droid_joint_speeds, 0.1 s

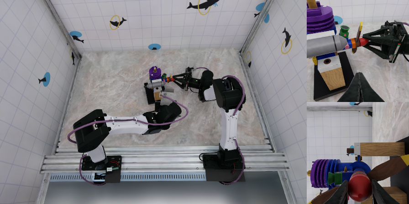R joints 10 130 59 71 -63 91, 445 -83 114, 30 95 0, 0 1 -100, 27. L joints -68 98 56 10 -55 -27, 289 -35 178, 95 -14 -29, -15 -99 1, 0. Camera -174 2 945, 49 4 -87, 0 -100 -4

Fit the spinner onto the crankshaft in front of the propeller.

[0.04, 0.00, 0.00, 0.00, 0.04, 0.00, 0.79, 0.00, 0.00, 0.00, 0.00, 0.00, 0.00, 1.00]
